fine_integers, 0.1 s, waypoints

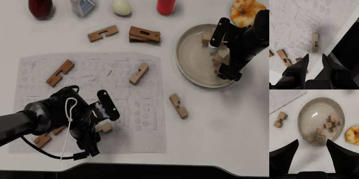R 390 -213 107, 11 14 -98, 91 -41 5, 85. L 187 148 58, 0 0 -100, -85 -52 0, 38. Camera -1 26 859, 37 0 -93, 4 -100 1
38975,-21301,10658,-25790,-16798,-2624,8479,18712,14794,5763,27377,-15346,53,3846

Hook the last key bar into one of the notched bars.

34892,-16662,11226,-23781,-21130,-1239,9018,18711,14788,5759,27454,-15346,-122,3938
